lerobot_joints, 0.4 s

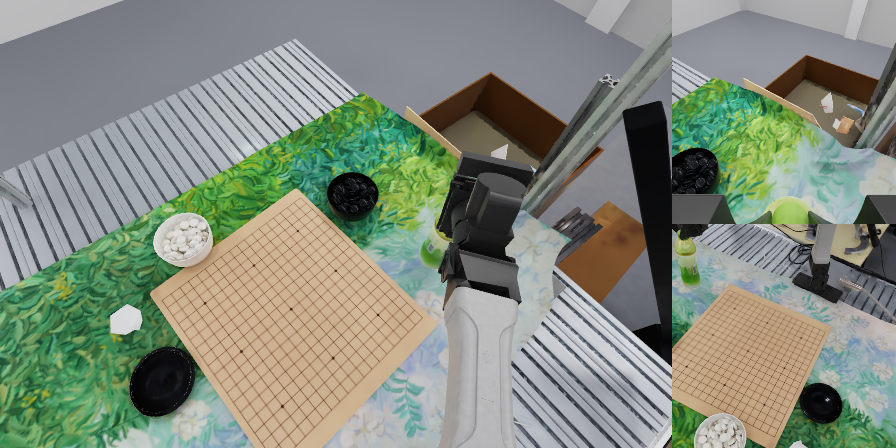R joints -54 92 80 -16 0 0, 281 -382 250, 52 -71 -48, -80 -59 0, 28. Camera 150 -2 805, 39 -30 -87, -61 -79 0
{"j1.pos": -53.8, "j2.pos": 92.0, "j3.pos": 79.8, "j4.pos": -16.5, "j5.pos": -0.3, "j6.pos": 0.0, "grip.pos": 38}

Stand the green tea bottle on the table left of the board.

{"j1.pos": -48.6, "j2.pos": 88.3, "j3.pos": 76.0, "j4.pos": -17.1, "j5.pos": -0.7, "j6.pos": -0.6, "grip.pos": 23}
